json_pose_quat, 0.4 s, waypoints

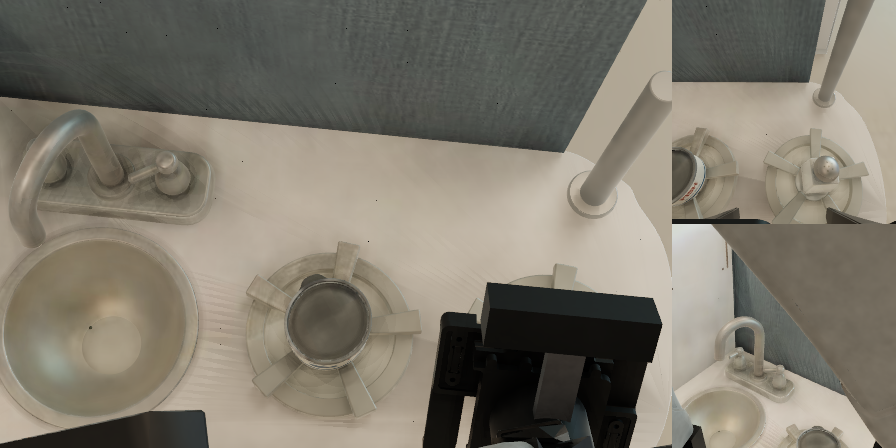R 148 -231 93, 74 -1 -67, -2 -100 -2, 74. Camera 13 -119 823, 32 2 -95, 7 -100 0
{"arm": {"position": [0.148, -0.231, 0.093], "rotation": [0.003, -0.913, 0.015, -0.407], "gripper": 0.074}}

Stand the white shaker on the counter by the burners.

{"arm": {"position": [0.150, -0.262, 0.089], "rotation": [0.006, -0.902, -0.004, -0.432]}}
